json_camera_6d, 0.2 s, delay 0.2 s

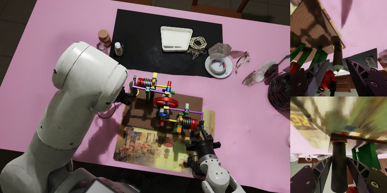R 238 152 894, -6 -60 80, -100 7 -2, 37. L -83 -29 899, 35 -14 92, -77 -60 20, 46. Camera 960, 0 -33 -95
{"right": {"position": [0.238, 0.152, 0.894], "rotation": [0.038, 0.795, 0.606, -0.998, 0.065, -0.024], "gripper": 0.037}, "left": {"position": [-0.083, -0.029, 0.899], "rotation": [-0.528, 0.785, 0.324, -0.772, -0.603, 0.203], "gripper": 0.046}}

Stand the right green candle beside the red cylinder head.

{"right": {"position": [0.237, 0.153, 0.895], "rotation": [0.038, 0.793, 0.608, -0.997, 0.066, -0.024], "gripper": 0.052}, "left": {"position": [-0.083, -0.029, 0.899], "rotation": [-0.528, 0.785, 0.324, -0.771, -0.603, 0.203], "gripper": 0.046}}
